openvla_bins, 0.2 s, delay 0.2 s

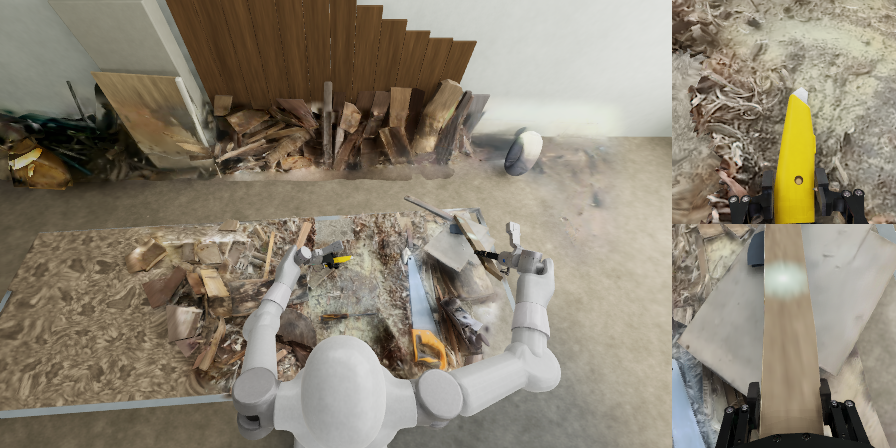R 628 128 1195, -9 -3 100, 96 25 9, 46. L 1 180 1389, 61 15 78, 35 83 -43, 33. Camera 1331, 0 -47 -88

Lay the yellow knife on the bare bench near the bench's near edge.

121 142 117 128 128 128 1 128 126 124 128 128 128 0
